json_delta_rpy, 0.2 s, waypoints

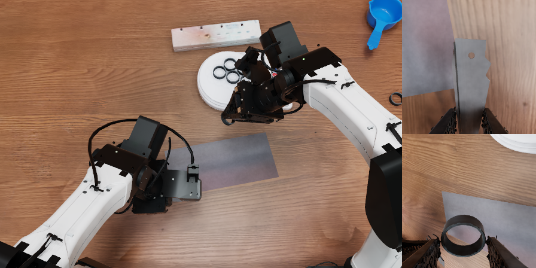R 334 -14 118, -3 60 -80, 8 -80 -60, 31. L 184 128 59, -2 -26 -97, -100 2 2, 17. Camera 21 46 901, 33 1 -94, -2 -100 -1

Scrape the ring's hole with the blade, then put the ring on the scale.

{"right": {"position": {"x": 53.4, "y": -15.5, "z": -12.4}, "rotation": {"roll": -18.9, "pitch": -7.0, "yaw": 8.7}, "grip": 0.00}, "left": {"position": {"x": -34.1, "y": 32.6, "z": -18.2}, "rotation": {"roll": 12.7, "pitch": -0.9, "yaw": 1.0}, "grip": 0.00}}
